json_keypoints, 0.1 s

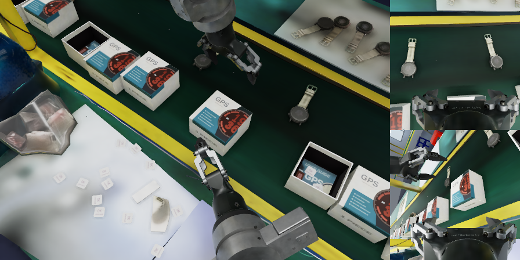R 447 11 108, 59 63 -51, -5 -60 -80, 101. L 639 87 115, 28 -17 -95, -11 -98 15, 101. Camera 216 -123 646, 41 31 -86, 60 -80 0
{"right": {"points": [376.2, -63.8, 169.0, 450.0, 47.8, 156.1, 443.7, -25.1, 59.4]}, "left": {"points": [605.3, 107.8, 228.9, 632.2, 27.7, 124.4, 645.2, 146.8, 106.6]}}

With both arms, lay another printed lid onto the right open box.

{"done": true}
